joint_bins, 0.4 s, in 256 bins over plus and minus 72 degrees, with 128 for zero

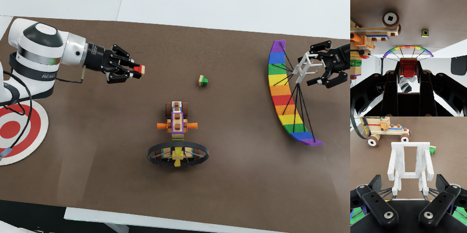R joints -36 23 24 -102 48 94 -126, 577 -326 171, -16 87 -47, 98 18 0, 87. L joints -20 0 10 -130 -72 116 -57, 528 186 176, 10 -87 -49, 99 11 1, 31. Camera -7 8 859, 49 6 -87, 10 -99 -1

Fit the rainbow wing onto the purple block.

129 124 127 129 123 129 131 255 128 128 128 128 128 128 128 2
